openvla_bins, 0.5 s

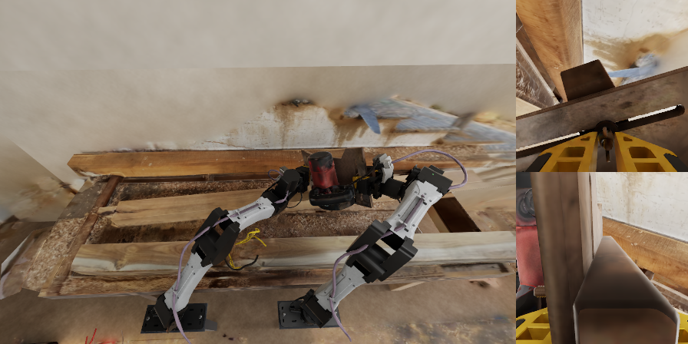R 354 18 717, -59 -31 75, 79 -42 45, 32. L 210 -2 866, 63 -49 60, -14 -84 -53, 11. Camera 871, 0 -63 -78

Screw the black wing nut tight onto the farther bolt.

128 128 128 128 128 128 0 129 127 129 128 128 128 0
